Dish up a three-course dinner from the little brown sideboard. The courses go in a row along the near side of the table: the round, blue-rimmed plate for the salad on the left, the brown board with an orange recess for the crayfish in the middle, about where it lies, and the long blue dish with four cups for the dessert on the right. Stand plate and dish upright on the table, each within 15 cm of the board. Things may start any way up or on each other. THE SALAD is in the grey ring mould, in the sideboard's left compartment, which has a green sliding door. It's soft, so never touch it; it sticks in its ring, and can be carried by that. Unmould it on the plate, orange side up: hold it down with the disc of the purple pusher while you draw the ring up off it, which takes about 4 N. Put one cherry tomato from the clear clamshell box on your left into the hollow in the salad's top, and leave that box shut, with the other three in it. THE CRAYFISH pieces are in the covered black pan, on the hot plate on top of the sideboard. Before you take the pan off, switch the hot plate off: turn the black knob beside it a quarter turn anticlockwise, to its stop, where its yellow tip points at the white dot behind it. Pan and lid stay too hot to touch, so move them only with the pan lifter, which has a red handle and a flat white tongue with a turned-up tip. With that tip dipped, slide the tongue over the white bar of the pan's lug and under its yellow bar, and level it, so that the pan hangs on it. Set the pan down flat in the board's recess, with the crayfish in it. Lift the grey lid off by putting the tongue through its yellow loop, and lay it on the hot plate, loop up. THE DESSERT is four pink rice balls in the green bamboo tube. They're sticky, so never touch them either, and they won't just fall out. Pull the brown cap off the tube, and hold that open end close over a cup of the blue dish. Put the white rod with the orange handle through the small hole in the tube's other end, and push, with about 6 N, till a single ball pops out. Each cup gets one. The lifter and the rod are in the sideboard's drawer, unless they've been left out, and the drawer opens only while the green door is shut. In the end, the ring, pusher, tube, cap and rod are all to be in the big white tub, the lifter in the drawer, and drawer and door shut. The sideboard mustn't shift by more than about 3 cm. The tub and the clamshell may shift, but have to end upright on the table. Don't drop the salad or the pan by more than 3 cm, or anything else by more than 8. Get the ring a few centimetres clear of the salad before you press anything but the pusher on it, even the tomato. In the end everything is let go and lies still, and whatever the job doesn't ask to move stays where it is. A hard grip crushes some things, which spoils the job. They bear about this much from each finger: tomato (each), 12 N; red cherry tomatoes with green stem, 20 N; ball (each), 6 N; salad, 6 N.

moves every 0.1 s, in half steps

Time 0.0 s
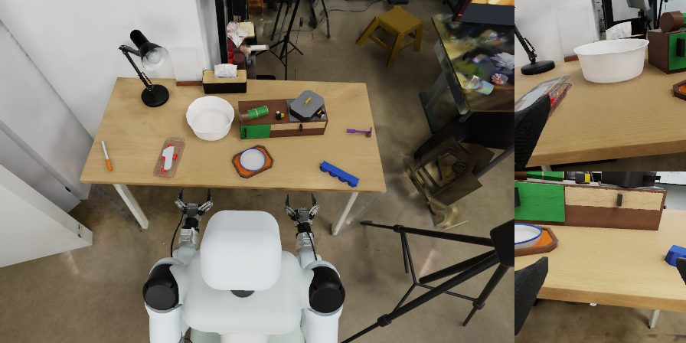C560 R548784395497506600600491503099e554775229 L440778397503500600600506497099e433779233

R524502512491490496463 L522494520484508493460
R547506524482480491464 L544490541469514485460
R584496540475468484472e672504564 L564470562462520480460e447578625
R600496549468460481491e708488593 L578476573455524478460e358574694
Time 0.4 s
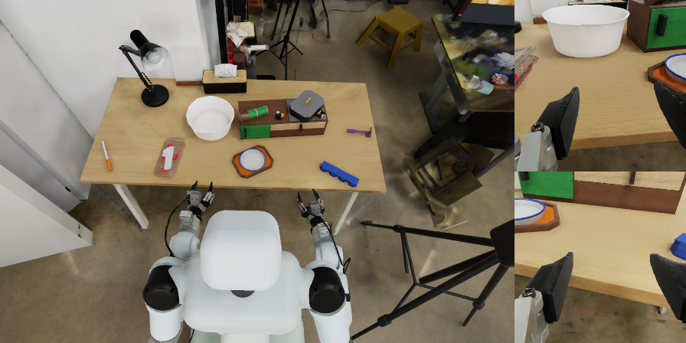C560 R557788400479524595596489524064e575775238 L450780406514526595599490488052e426786249

R616494556467458475500 L589486586460526481472
R618498558466460480500 L596508592459526485484e270466777
R622502559466460480500 L599548596464518492500e363466744
R624504559464460480500e668362642 L598566604473512499500e448482709
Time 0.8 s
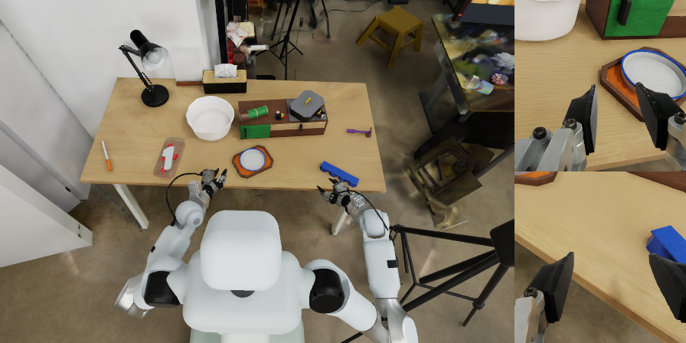C560 R577788410456550574581487557063e612762264 L468782422530543585595475479031e397788289

R622508557464462480500e641330649 L573560588491506504500
R621512553464462480500 L562560560
R609516543467468484500 L542548539e503492550
R603510540469474485500e502480644 L532538529e486482545
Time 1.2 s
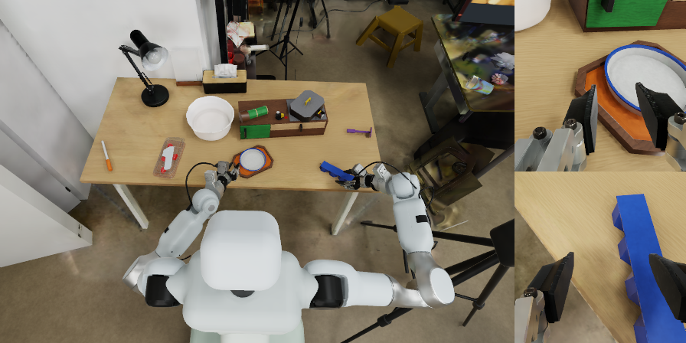C560 R595791417446570547562495578063e630737291 L479792433532545583594475478031e399787306

R578502537477478488500e486510624 L511520516
R557492536484482491500e481506609 L503510506
R531486527493494497500 Le478484514
R510492512 Le478484514
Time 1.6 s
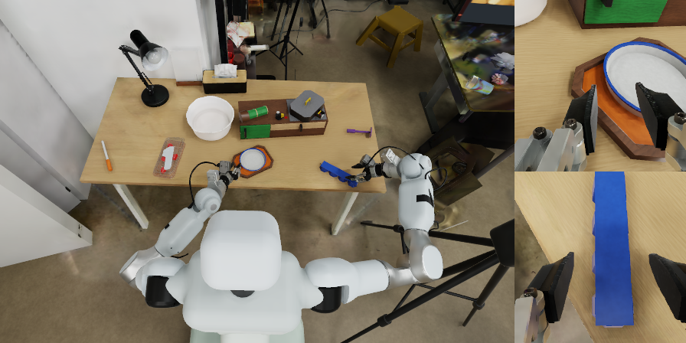C560 R605790422446576535554500584063e627738308 L480794435531546583594475478031e396785309

hold
hold
hold
hold
hold
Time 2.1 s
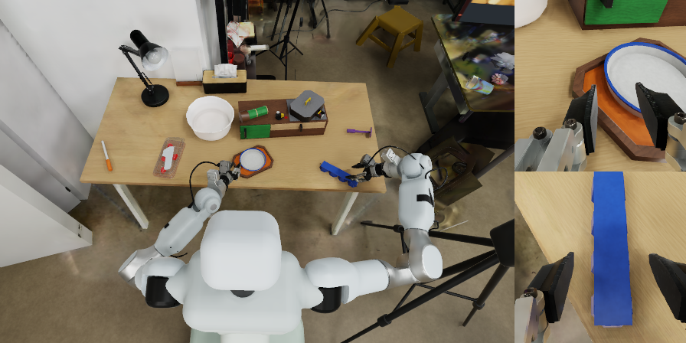C560 R605791422446576535554500584063e627738308 L480794435531546583594476478031e396785310

L504512520
L509522541
L514530554
L516532556e506484554
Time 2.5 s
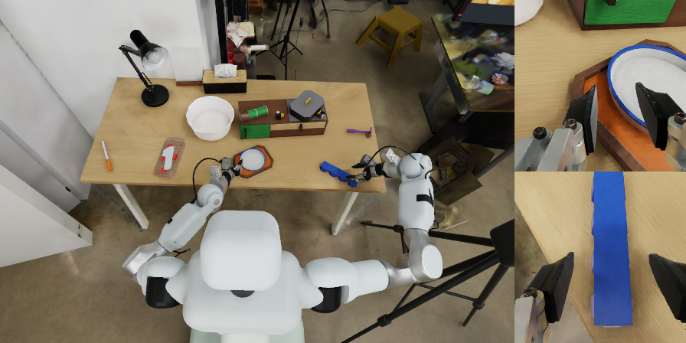C560 R605791422446576535554500584063e627738308 L482798442532545583594475478031e398784315

L512526545e497480549
L506518533
L505510517
L503502508
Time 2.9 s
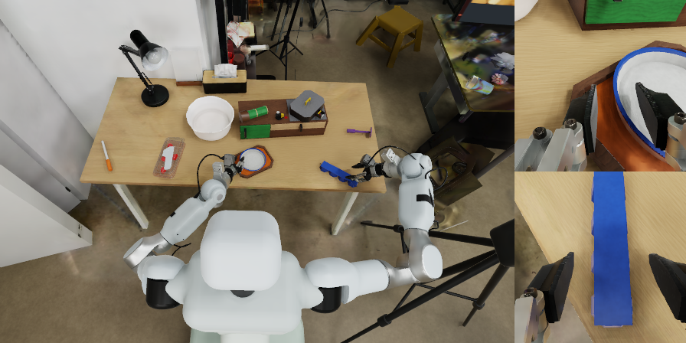C560 R605791422446576535554500584063e627738308 L483802448531546583595476478031e398782321

L502498502
L502498500
L502498500
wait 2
R490518510 L502498500500500500470
R477536518 L502498500500500500470
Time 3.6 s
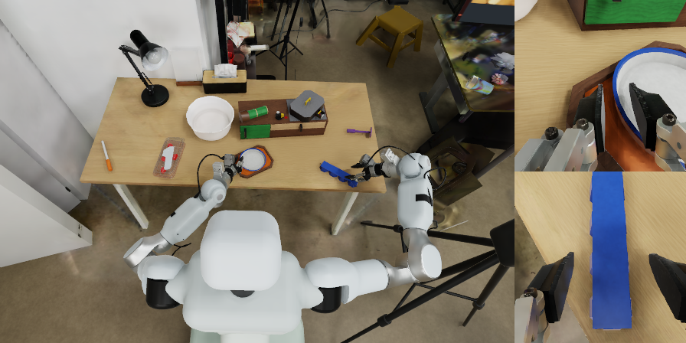C560 R603793424446577535554500584063e627739309 L484802448531546583594476478013e398782321

R468548524 L502498500500500500480
R468550524 Le486486511
R475540519e495504515 Le482484513
R480528514e500494510
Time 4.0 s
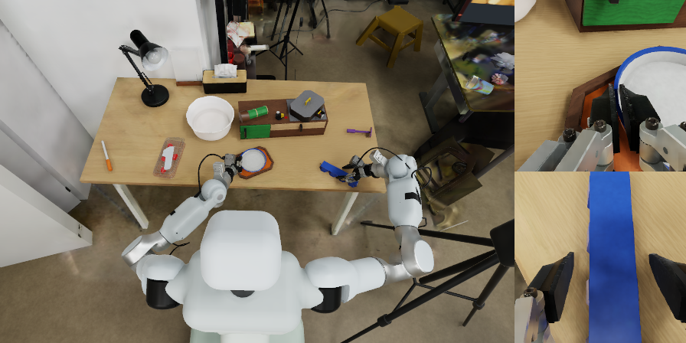C560 R597802428446576535554500584063e624743312 L484801448531546583594476478005e396780322

R495512505 L492488499
L486474501
L461474499
L443480498e444462492
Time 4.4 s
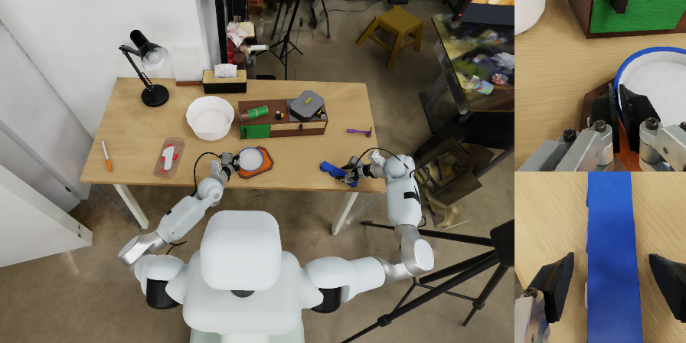C560 R597803428446577535554500584063e625742313 L479798447531546583594476478005e392778321

L408490496e422448475
L389490494
Re506484501 L375488494
Re506482501 L377490492
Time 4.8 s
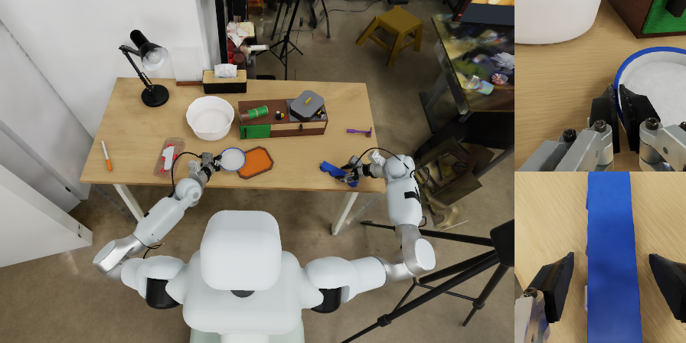C560 R597802428446576535554500584063e625741313 L457797446532546583594476477005e378768313

L391490493
L401492493
L424496495
L437500499
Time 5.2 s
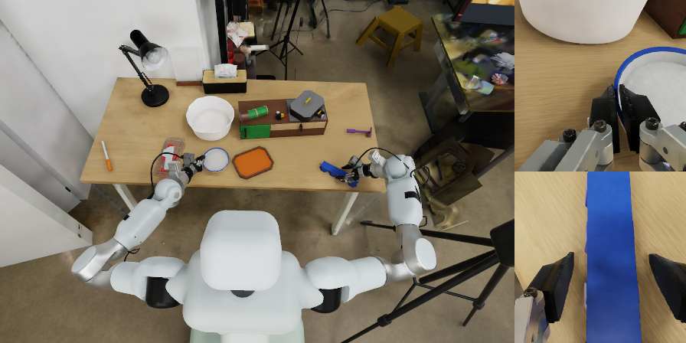C560 R597803428446577535554500584063e625740313 L440796444532546583594476477005e368759306

L465516500
L478532502
Re504484501 L490538500
Re504484501 L496536499
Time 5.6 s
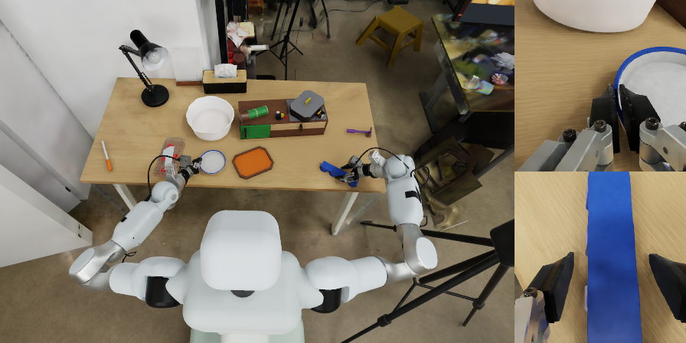C560 R597802428446576535554500584063e626739313 L437801444531546583594476477005e368758304

R504502499 L498518500500498500522
L498508500500498500522
L498500502500498498518
L498500502500500498506
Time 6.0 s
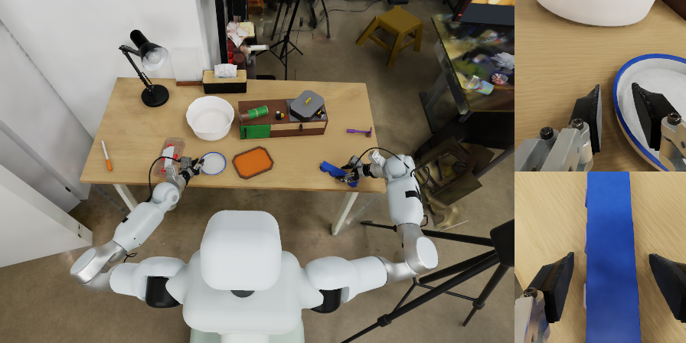C560 R597803428446577535554500584063e626738313 L437803444531546583594476478025e368759304

hold
L496500501
L496498503
hold
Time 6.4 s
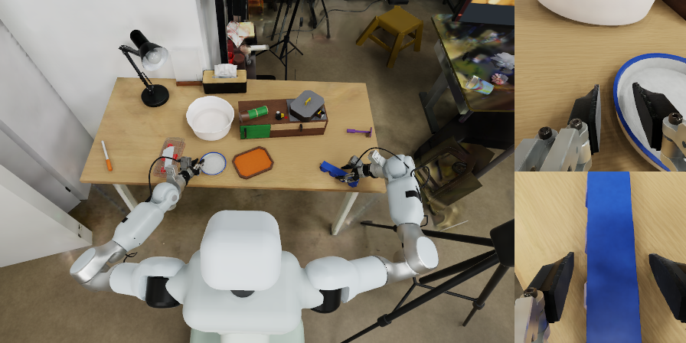C560 R597803428446577535554500584063e626738313 L437803444531546583594476478026e368758304

hold
hold
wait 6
R500500500500500500460 L500476490
R500500500500500500460 L500454480500500498500
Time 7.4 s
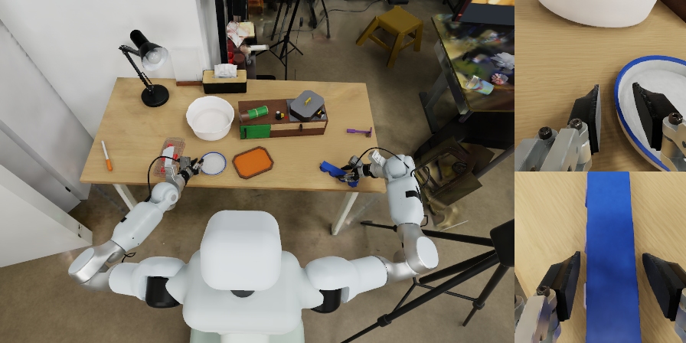C560 R597802428446577535554500584045e626738313 L436800444531546583594475478026e367757304

R500500500500500500460 L521444472498506486540
R500500500500500500466 L541452466493512475540
R500500500500500500465 L564458458489518461531
R500500500500500500465 L583460453485522450513
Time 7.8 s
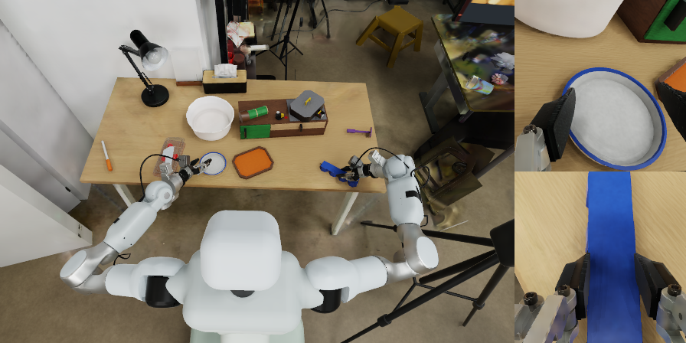C560 R597802428446577535554500584036e626738313 L447790436550542576583453472066e364753301

R500476500 L592464447484526444500
R498454500 L592464449483526442500
R482450499499504508490 L592468449481524442500
R465460500497508517490e506484491 L594466448481524440500
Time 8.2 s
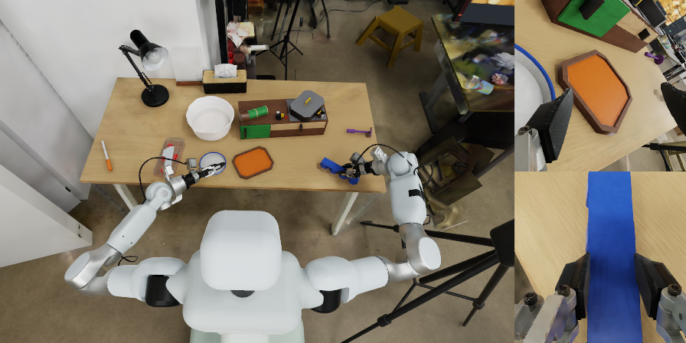C560 R595795428444574536557503582036e627736311 L467781425577522560549420466068e367758300

R432472494494516532490e507494481 L592466449481526440500
R409472490490522545490 L592468449481526442500
R383474484488526555490 L581472455483522450500
R376472486488530559490 L572474461486520456500e529530523
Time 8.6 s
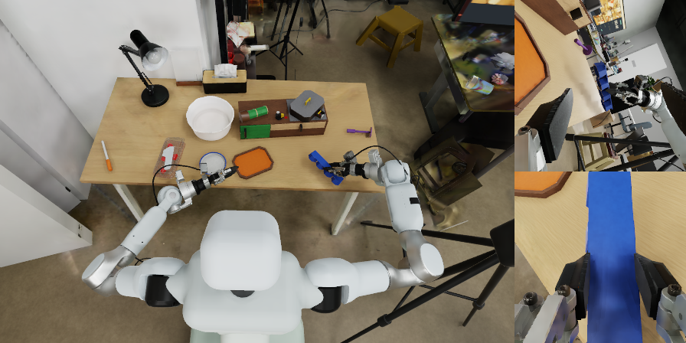C560 R576788428428554544565530570036e628738305 L484773415590495544508404472068e374768302

R371472481487530561490 L552482472490514467500e516512523
R368472479487530561490 L539492481492510479500
R366472479487530561490 L521496490496504489500
R362470476487528563490 L509498496
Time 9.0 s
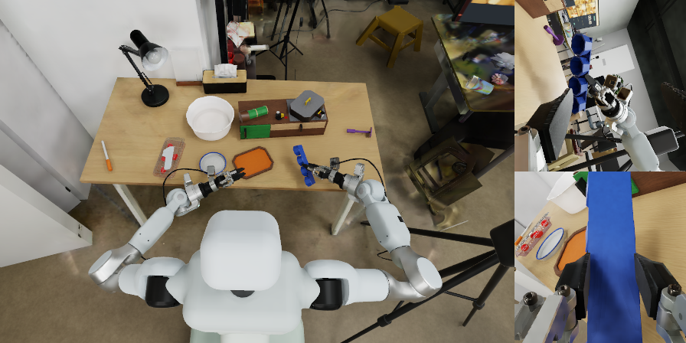C560 R551781427423524559559564550036e626746295 L491771412591484539494403476068e377770305

R362468476487528563490e475562462 Le485478517
R362466478487528563490e459584465 Le481472520
R364464478487528563490
R366462477489528563490
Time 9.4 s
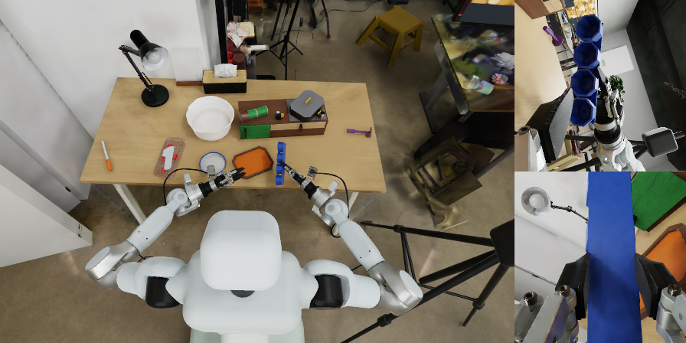C560 R525774425435497576533589532036e616763288 L491771412590484540493403476068e375767308

R385464480492524554490
R399468482490520548490 Le486478515
R431476490494516536490e413576479 Le485474517
R445480490496510525490e426558483
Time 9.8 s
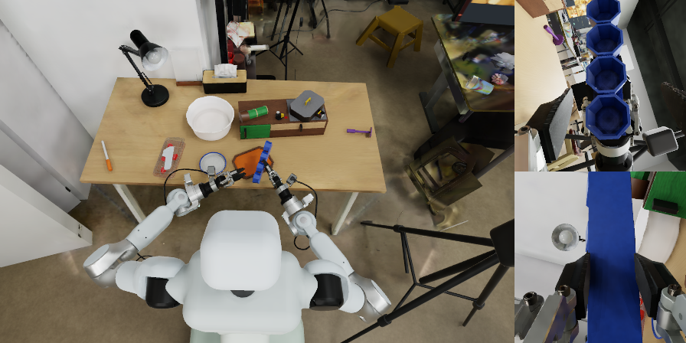C560 R508769423449484584510597524036e599781284 L491771412591484539494403476068e373765309

R475492496498506513490
R489492496
R500496500
hold
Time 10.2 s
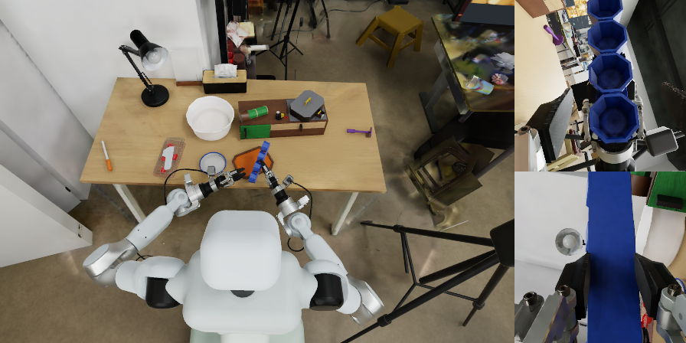C560 R506769422451483585506597523036e595784283 L491771412590484540493403476068e373764309

hold
R500496500
hold
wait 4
L518498511
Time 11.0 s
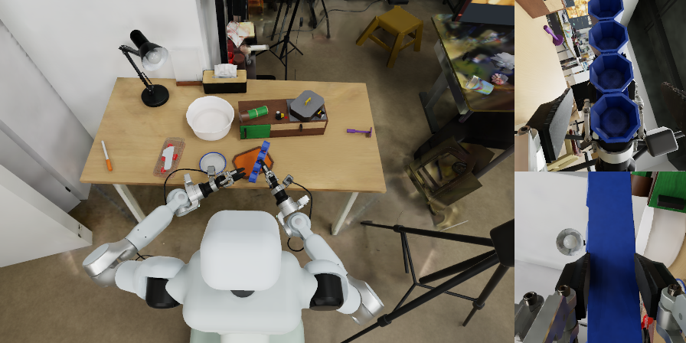C560 R506768422451483585506597523036e595784283 L492771412590484540494403476068e374765310

L534494522500502498500
L547490526
L549492526
L540494519e519506535
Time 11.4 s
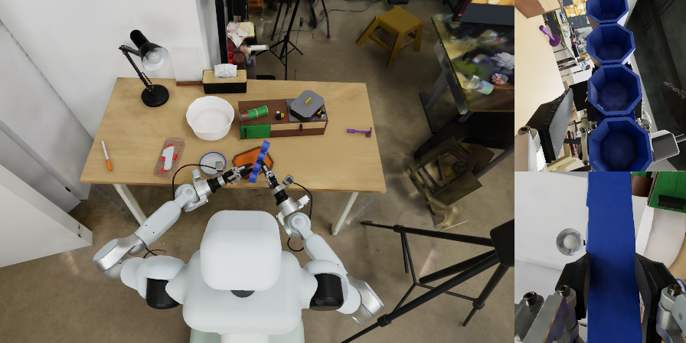C560 R506768422451483585506597523036e595784283 L500770416591483539492403477068e379768315

L529494513e512498530
L516500507500502500460
L507502503500502500460
L502502500500500500460
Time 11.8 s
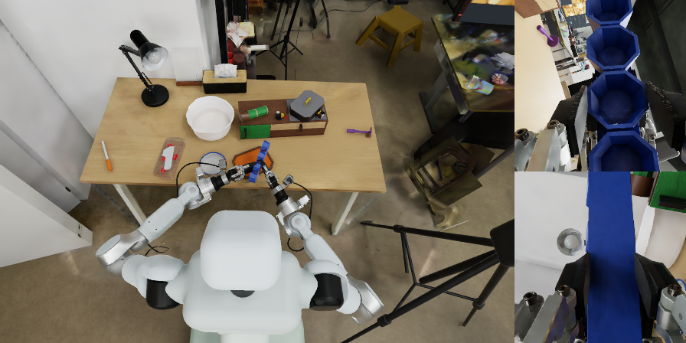C560 R506768422451482585506597524036e595784283 L503769418591483538492403477046e380768318

L502500500500500500460
L502500500500500500460
L502500500500500500460
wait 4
R500502498500500500516
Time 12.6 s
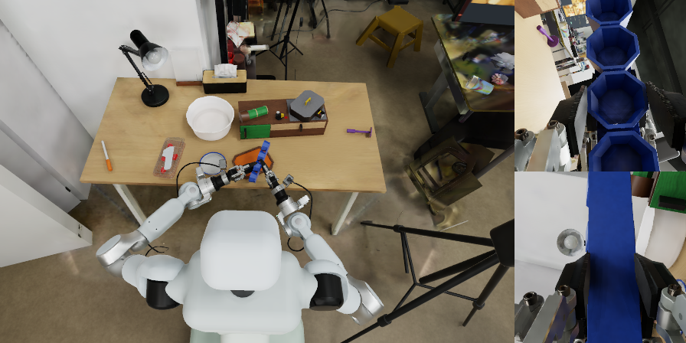C560 R506768422451482585506597524036e595784283 L503769418591483539492403477046e380768319

R500502498500500500516
R500500498500500500515
R500500500500500500505
hold
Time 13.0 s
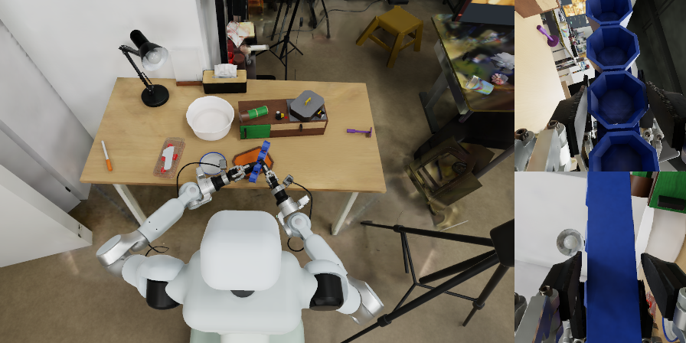C560 R506768422451482585506597524051e596783282 L503769418591483538492403477046e380768319

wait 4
R517506471
R532512443
R555518431500506488473
R565516433504512475473
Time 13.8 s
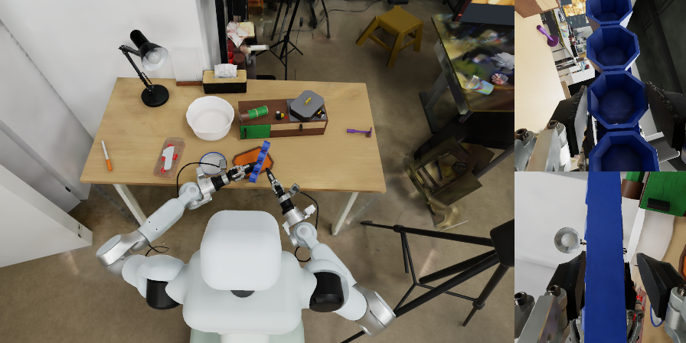C560 R514771412453485587513596524037e603776273 L503769418591483538492403477046e380768320

R582514447508522452481 L524514510514506520490e502482534
R594518459510530433495 L550526519525512538490e511474563
R597514472509532425500e550424461 L567528535536514552490
R596516483507530424500e538436473 L577534535541516560490
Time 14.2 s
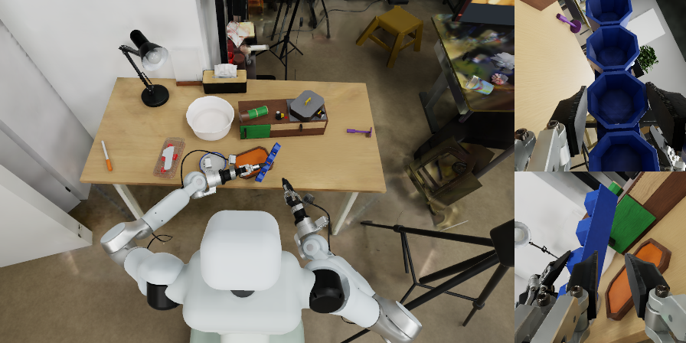C560 R533776405468499595562576522025e614761265 L514776422595505530518411458046e384764331

R597512509502528422500 L582534536543518559490
R597514529498526421500 L582534538543518559490
R594508548494522422500 L582536538542518562490e558436607
R594510560490520423500 L582534538542518562490e566422608
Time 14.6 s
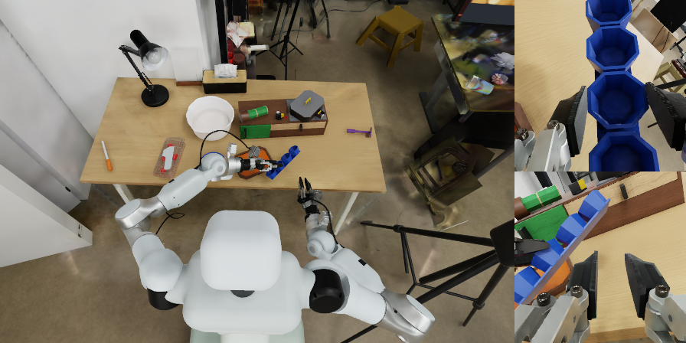C560 R553781411490516598596529506025e620754270 L530784428589538524543443431046e395755351

R596506568488518421500 L580536538544518563490
R598510572483516420500e504514566 L580538536544516563490
R601508573480512420500e503512571 L571536534539516558490
R605508575474512423500 L565530531534514551490e602412569
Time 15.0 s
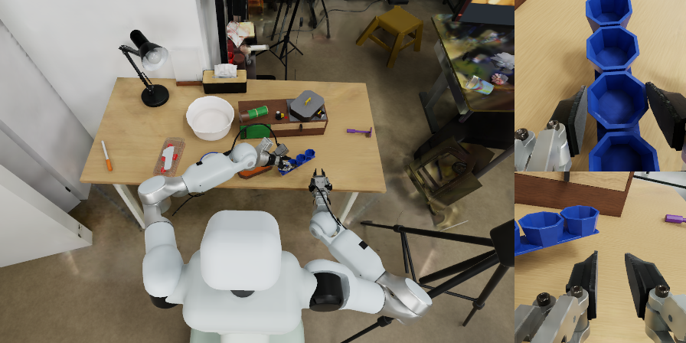C560 R573785424513530594596471497025e622754284 L546792434570565530549486414046e413743367

R605510577468508424500 L536538528522508535490e569428546
R604508579465504427500 L516542520514504520490
R601510585459500430500e548308678 L497548515506500509490
R608504592455498429500e520224712 L499540506e509482506
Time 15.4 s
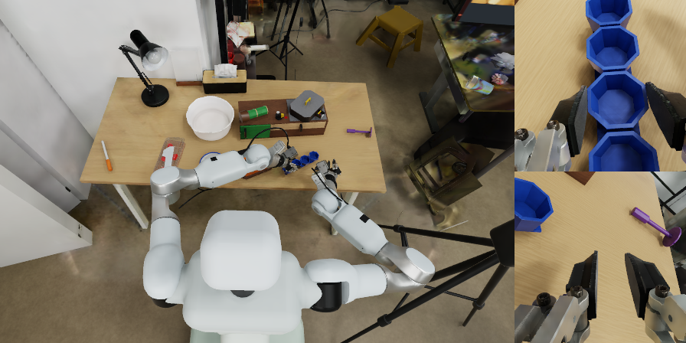C560 R586788438527542587576435508025e625743307 L550799437563570533547499412046e422735372

R621510610439492422500e458164743 L496526503500500500523e506468509
R675506635423492402500e381106775 L493510507501498504523
R731486666408488386500e304088789 L496500509500498502521
R798454696401486369500e238104785 L498500502500500502507
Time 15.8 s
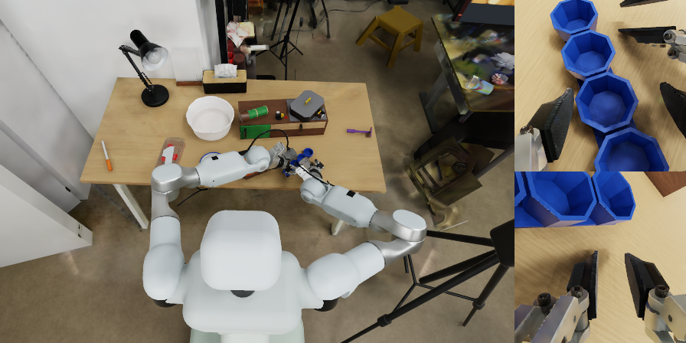C560 R569803447518558580565432534024e621727331 L550801437563570533548499412067e423731374

R863408719401484357500e190150765 L498502502e506462509
R500500500500500500500 L500500500
R500500500500500500500 L500500500500500500500
R493498507 L501504496
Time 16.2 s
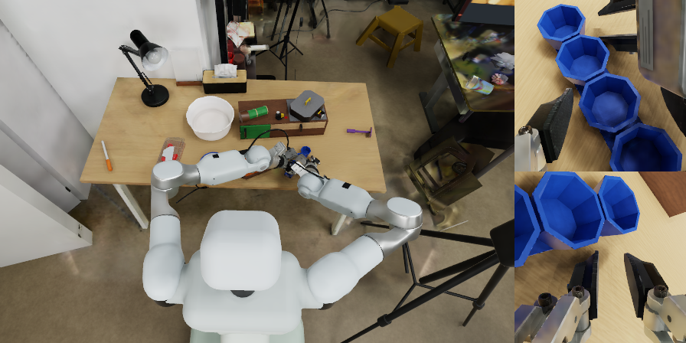C560 R566803450516558580562431538024e618721338 L550801437563570533548499412068e424727374

R491496508 L501504496
hold
Le497512496
Le497512496
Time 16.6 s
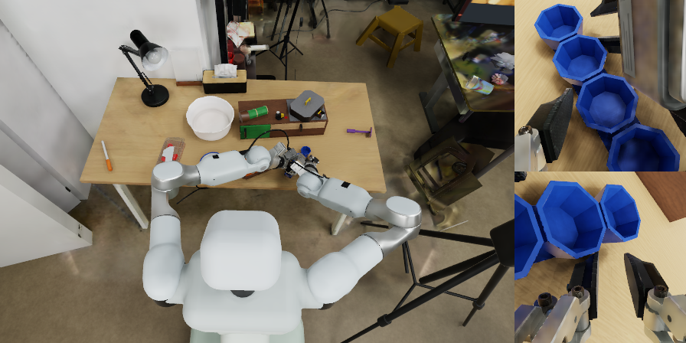C560 R566803450516558580562431538024e617720339 L551801437563570533547499412068e424729374

hold
hold
hold
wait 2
R520494498
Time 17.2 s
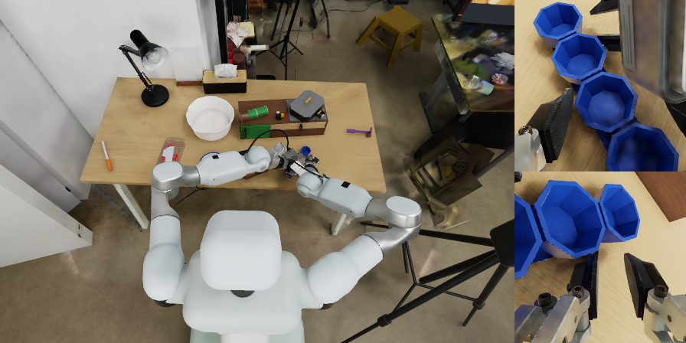C560 R566803451516558580562431538024e618720338 L551801437563570533548498412068e423729374

R540490495
R571480489
R585474485e535456445 Le505470507
R591460477e537452432 L494482503e499454508
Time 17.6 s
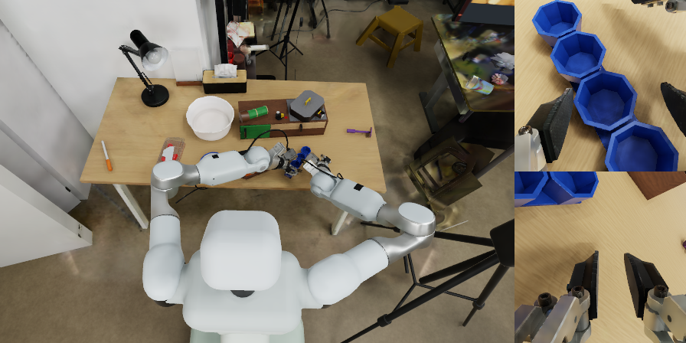C560 R580798448516558580562431538024e623714329 L550801437563570533548498412068e423727374

R586450472 L488460510
R570454483497500496500 L481440497502500498463
R562464497495500493500 L469434487501500496463
R562472527489498486500 L450436472506500489472e423456481
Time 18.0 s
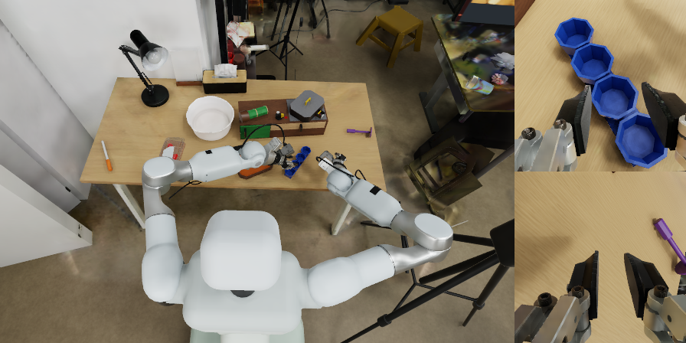C560 R594790446517561578558430542024e627707321 L545790436565568534548499412036e416720373

R576480549484500479500 L437442465511500482491e401466467
R587484576473498462500e439396600 L418462474511492482500
R599488586464496450500 L416470487511486480500
R599484600463494440500 L410480510511470480500
